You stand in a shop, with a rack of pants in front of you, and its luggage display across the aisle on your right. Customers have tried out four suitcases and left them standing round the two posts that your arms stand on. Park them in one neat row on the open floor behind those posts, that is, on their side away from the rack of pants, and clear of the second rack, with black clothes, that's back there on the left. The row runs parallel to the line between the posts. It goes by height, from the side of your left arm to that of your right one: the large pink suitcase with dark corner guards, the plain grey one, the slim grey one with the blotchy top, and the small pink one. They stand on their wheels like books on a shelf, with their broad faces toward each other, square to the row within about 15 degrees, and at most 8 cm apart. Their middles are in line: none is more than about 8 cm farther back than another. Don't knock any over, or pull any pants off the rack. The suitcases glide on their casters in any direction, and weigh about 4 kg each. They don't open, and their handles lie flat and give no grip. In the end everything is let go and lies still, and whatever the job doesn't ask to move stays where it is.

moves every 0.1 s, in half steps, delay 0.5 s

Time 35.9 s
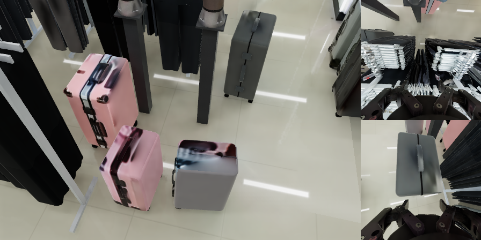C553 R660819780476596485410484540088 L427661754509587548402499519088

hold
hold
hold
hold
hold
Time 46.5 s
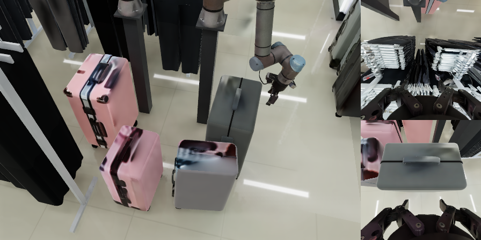C553 R625834533477597506529500596088 L427661754509587548402499519088

R443536520
R439522521
R425514526502496500500
R412508528
R387506535
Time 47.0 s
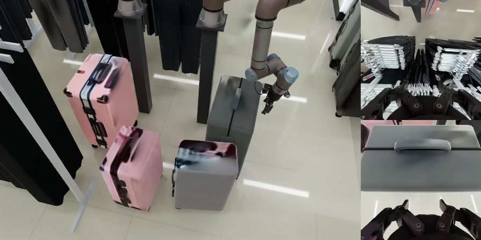C553 R622852533477597506529500596088 L427661754509587548402499519088

R366504541502496502500
R341504548
R323504552502496502500
R310502557
R302502558500494500500
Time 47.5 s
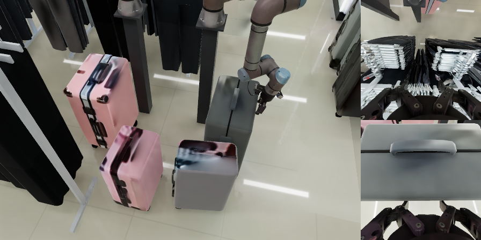C553 R613855536477597506528500596088 L427661754509587548402499519088

R300500560
R298500559
R298500559
R298500559
R298500559
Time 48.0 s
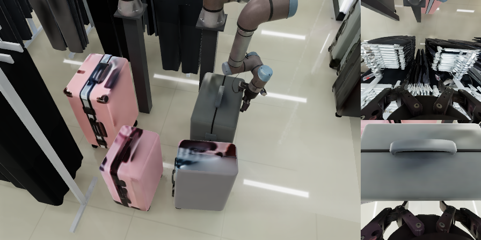C553 R589855542477597506527500596088 L427661754509587548402499519088

R298500559502498502500
R298500559
R298500559
R300500560
R300500560
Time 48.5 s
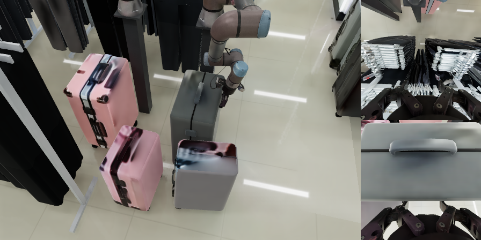C553 R558856549477597505525501597088 L427661754509587548402499519088

R304500558502498500500
R311500555
R321500552
R332500547
R348500543
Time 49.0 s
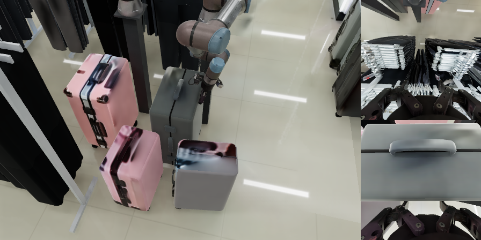C553 R527856557476597505525501597088 L427661754509587548402499519088

R361500538500498500500
R378500530
R394500528
R413500522
R427500518
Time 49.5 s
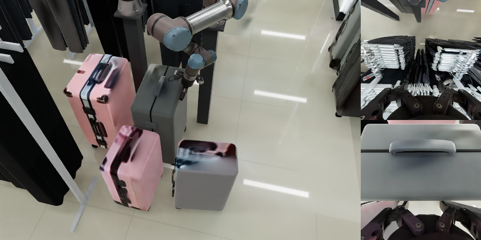C553 R499856564476597506524500597088 L427661754509587548402499519088

R446500514
R461500510
R475500507
R485500504
R492500503
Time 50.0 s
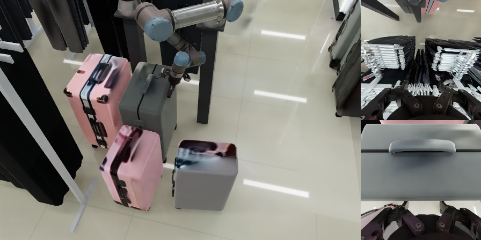C553 R481856569476597505524500597088 L427661754509587548402499519088

R496500502
hold
hold
hold
hold
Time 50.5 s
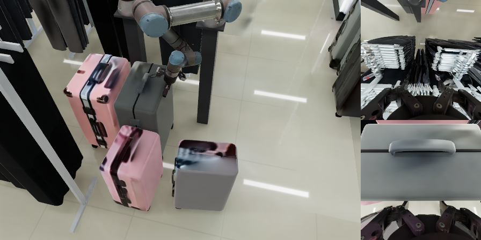C553 R476856570476597505524500597088 L427661754509587548402499519088

R506486497
R511474493
R532450469500506498500
R550432447500512496500
R563426405501524494500
R572426367499534492500
R577438336499544490500
R580450312497550490500
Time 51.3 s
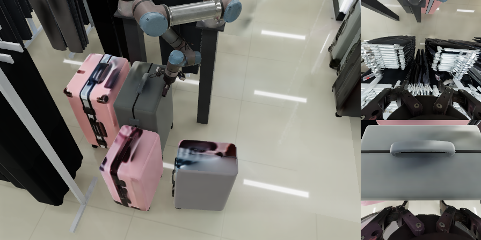C553 R475854570476597505523500597088 L427661754509587548402499519088

R580464298497554490500
R583474288497556490500
R583482284495556489500
R583488282495558489500
R583492282495558489500
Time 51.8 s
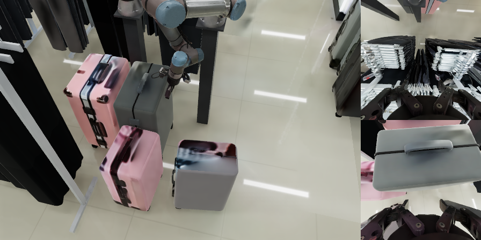C553 R484844554481598508536500593088 L427661754509587548402499519088

R583494282493558489500
R584496280493558491500
R584496280493558491500
R583496282493558491500
R585498284493558491500
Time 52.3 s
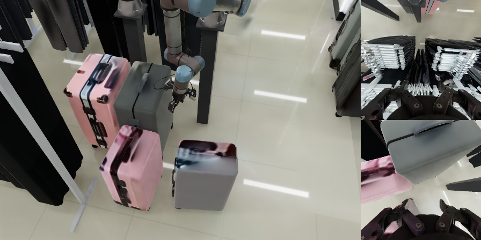C553 R495841523489599510561499579088 L427661754509587548402499519088

R583494284491560491500
R583492284491560491500
R583490284491560493500
R583490286491558493500
R583488286491558495500
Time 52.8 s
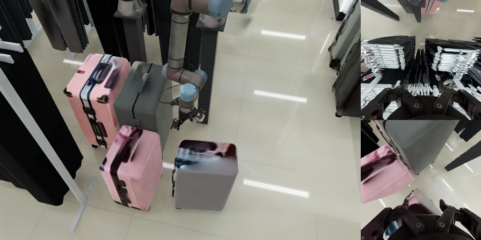C553 R506840489496600508582498557088 L427661754509587548402499519088

R583486288491558495500
R577486303491554495500
R571486321490548497500
R556490361492538497500
R544494396494530497500
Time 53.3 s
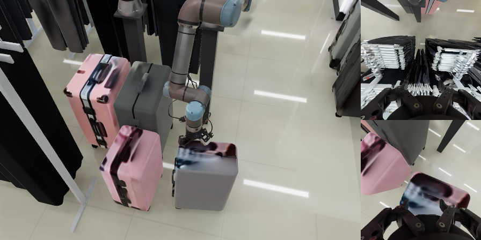C553 R518838456502600503596497529088 L427661754509587548402499519088

R532500435498520498500
R520502464498512498500
R514506483
R509506493
R506508499
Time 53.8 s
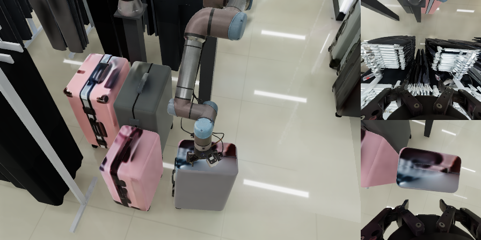C553 R528836427504600497600496504088 L427661754509587548402499519088

R506508501
R504508502
R504506502
R502504502
hold
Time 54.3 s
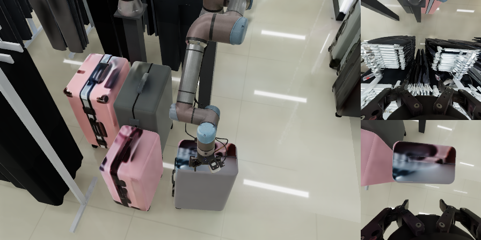C553 R530835421504600495600496497088 L427661754509587548402499519088

hold
hold
hold
R500512502
R502526502502500500500
